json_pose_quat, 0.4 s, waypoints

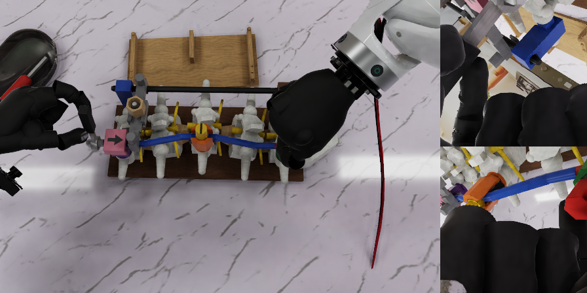R 376 -95 140, 0 0 -100, 44 -90 0, 15, tips -11 -131 204, -4 -148 196, -24 -125 103, -9 -127 94, 10 -120 89. L 396 202 151, -10 -97 -23, 99 -9 -8, 11, tips 3 151 190, 4 160 183, -15 136 94, 0 135 82, 16 127 79. Camera 151 -2 700, 35 2 -93, 0 -100 -2
{"right": {"position": [0.376, -0.095, 0.140], "rotation": [0.003, -0.974, -0.228, 0.000], "gripper": 0.015, "thumb": [-0.011, -0.131, 0.204], "index": [-0.004, -0.148, 0.196], "middle": [-0.024, -0.125, 0.103], "ring": [-0.009, -0.127, 0.094], "little": [0.010, -0.120, 0.089]}, "left": {"position": [0.396, 0.202, 0.151], "rotation": [0.397, 0.560, 0.547, -0.479], "gripper": 0.011, "thumb": [0.003, 0.151, 0.190], "index": [0.004, 0.160, 0.183], "middle": [-0.015, 0.136, 0.094], "ring": [0.000, 0.135, 0.082], "little": [0.016, 0.127, 0.079]}}

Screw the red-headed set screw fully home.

{"right": {"position": [0.376, -0.094, 0.140], "rotation": [0.003, -0.974, -0.229, 0.000], "gripper": 0.000}, "left": {"position": [0.386, 0.200, 0.150], "rotation": [0.449, 0.602, 0.506, -0.424], "gripper": 0.000, "thumb": [0.002, 0.150, 0.191]}}
